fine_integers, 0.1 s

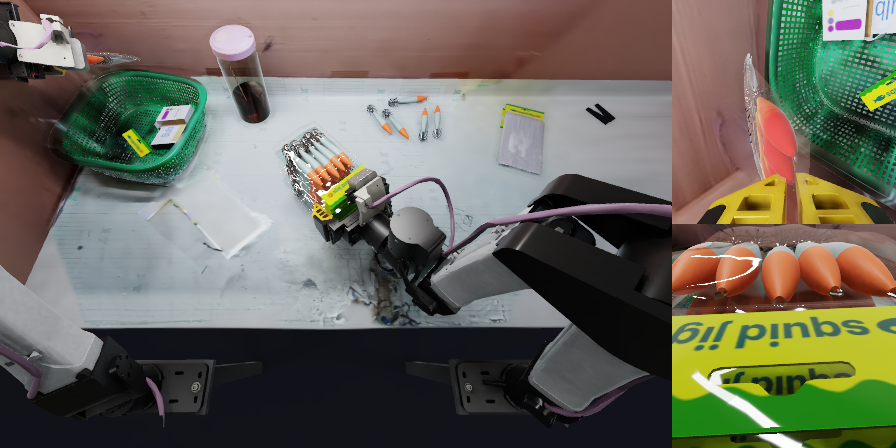R 322 -13 92, 76 63 -15, 63 -77 -1, 90. L 522 485 220, 64 -2 -77, -77 0 -64, 4. Camera 51 -5 554, 42 0 -91, 0 -100 0
32155,-1265,9165,-19737,-6980,-16962,8959,52154,48523,21955,-18157,18333,-6755,409

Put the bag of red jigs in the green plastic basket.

32178,-1291,9165,-19743,-6973,-16966,7645,52259,48326,21213,-18307,18493,-6514,0
